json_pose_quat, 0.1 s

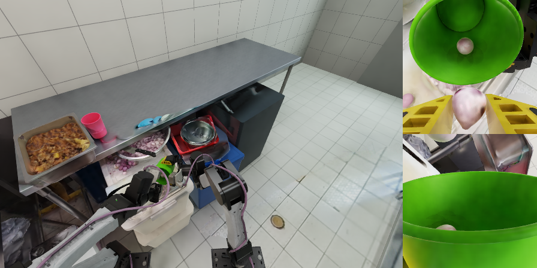R 348 83 141, 6 100 -7, 43 4 90, 90. L 259 109 162, 70 -19 -69, -27 -96 -2, 26. Camera -127 -69 877, 70 -4 -71, -5 -100 1
{"right": {"position": [0.348, 0.083, 0.141], "rotation": [0.130, -0.180, -0.710, -0.668], "gripper": 0.090}, "left": {"position": [0.259, 0.109, 0.162], "rotation": [0.046, 0.911, -0.130, 0.389], "gripper": 0.026}}

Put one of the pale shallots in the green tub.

{"right": {"position": [0.348, 0.084, 0.141], "rotation": [0.131, -0.180, -0.710, -0.668], "gripper": 0.049}, "left": {"position": [0.280, 0.104, 0.160], "rotation": [0.049, 0.903, -0.114, 0.412], "gripper": 0.022}}
